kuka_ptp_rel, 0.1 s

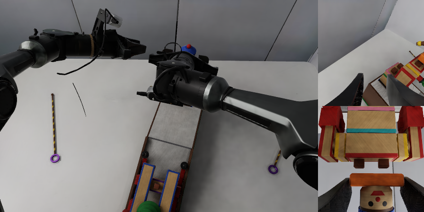R joints 51 111 -87 -63 60 -85, 424 -62 235, 82 -22 -53, 26 96 2, 59. L joints -6 120 -88 -85 54 87, 495 71 221, 40 -84 -36, -77 -52 36, 26. Camera -35 5 665, 58 1 -81, 1 -100 0

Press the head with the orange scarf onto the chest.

R: PTP_REL {A1 -0.59, A2 0.26, A3 -0.28, A4 0.26, A5 -0.06, A6 -0.80}
R: GRIP(45.3)
